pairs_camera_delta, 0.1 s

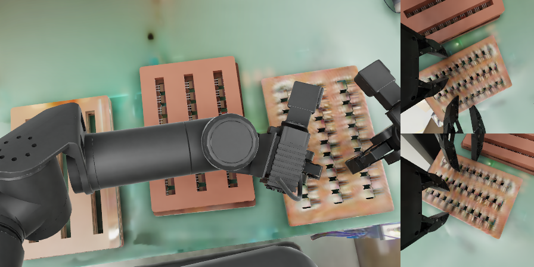R 324 41 855, -9 28 96, 83 -51 23, 68. L 176 63 854, 24 12 96, 93 26 -26, 68. Camera 873, -3 -25 -97

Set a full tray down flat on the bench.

R: position x=-20 y=+3 z=-4 rotation rx=-0.4 ry=-2.6 rz=-0.2 grip=-3 | L: position x=+16 y=+1 z=-11 rotation rx=-0.2 ry=+2.2 rz=-0.1 grip=-3
